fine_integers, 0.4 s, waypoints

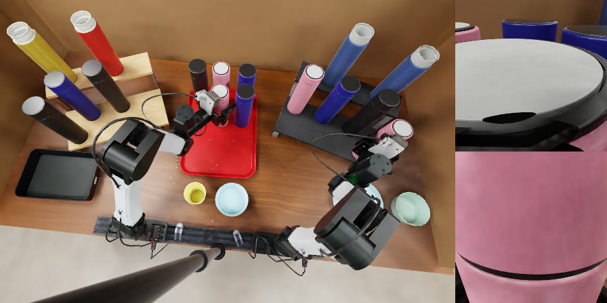R 353 -531 209, 78 -62 -8, -62 -78 0, 63. L 475 -3 161, 76 -65 -1, -65 -76 3, 79. Camera 16 -48 866, 34 2 -94, 10 -99 2
35336,-53109,20892,19172,-6720,17698,6286,47505,-282,16112,18174,-6467,17803,7926

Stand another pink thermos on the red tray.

35316,-53091,21396,19174,-6736,17696,2192,47612,473,17156,18030,-6407,18340,7920
